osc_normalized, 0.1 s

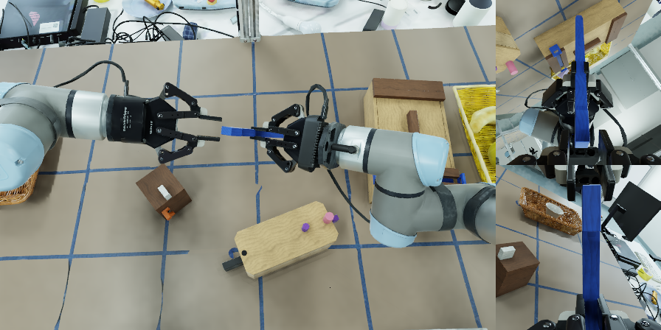R 495 -8 264, 40 85 -35, 83 -18 53, 14. L 463 70 341, 1 -95 -31, 84 -15 52, 30. Camera 174 -3 817, 41 3 -91, -3 -100 -4

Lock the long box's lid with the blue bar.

[0.000, 0.000, 0.000, 0.000, 0.000, 0.000, 1.00, 0.002, -0.012, -0.003, 0.000, 0.000, 0.000, 0.31]
